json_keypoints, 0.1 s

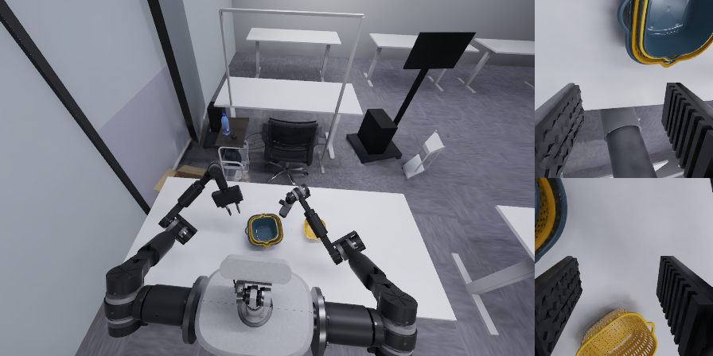R 611 -106 185, 41 -2 -91, 81 -45 37, 44. L 501 185 269, -32 -33 -89, 24 -93 26, 44. Camera -118 -30 1270, 66 5 -75, 9 -100 2
{"right": {"points": [561.8, -104.0, 294.6, 585.0, -91.5, 173.2, 637.0, -120.2, 197.0]}, "left": {"points": [538.9, 224.3, 376.1, 508.5, 154.8, 277.8, 493.2, 214.4, 261.1]}}

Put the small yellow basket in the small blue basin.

{"right": {"points": [571.4, -127.6, 275.5, 589.6, -118.2, 153.1, 627.3, -165.9, 171.5]}, "left": {"points": [538.9, 224.2, 376.1, 508.4, 154.6, 277.8, 493.1, 214.3, 261.0]}}
